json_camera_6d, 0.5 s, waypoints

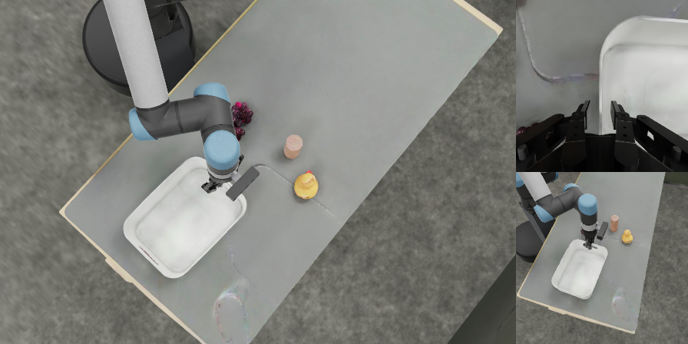R -91 17 1403, -5 23 97, -68 70 -20, 28. Camera 1461, 0 -17 -99
{"arm": {"position": [-0.091, 0.017, 1.403], "rotation": [0.730, 0.673, -0.119, -0.681, 0.703, -0.203], "gripper": 0.028}}

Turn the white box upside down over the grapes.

{"arm": {"position": [-0.092, 0.016, 1.403], "rotation": [0.730, 0.673, -0.118, -0.681, 0.703, -0.203], "gripper": 0.000}}
